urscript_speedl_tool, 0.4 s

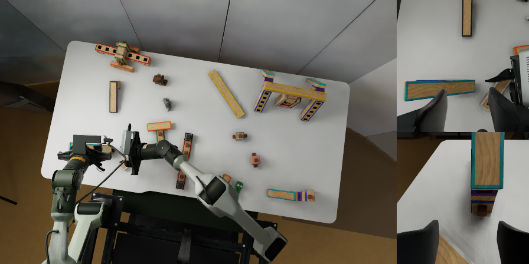R -297 1235 50, -83 55 -4, -1 6 100, 54. L -356 1067 71, -2 89 46, 100 3 -1, 46. Camera 1295, 0 99 11, 100 0 0

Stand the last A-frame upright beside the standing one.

speedl(in_tool([0.009, 0.013, 0.034, -0.05, 0.07, 0.00]), a=5) # right
rq_move(115) # right
speedl(in_tool([0.000, 0.000, 0.000, 0.00, 0.00, 0.00]), a=5) # left
rq_move(138) # left
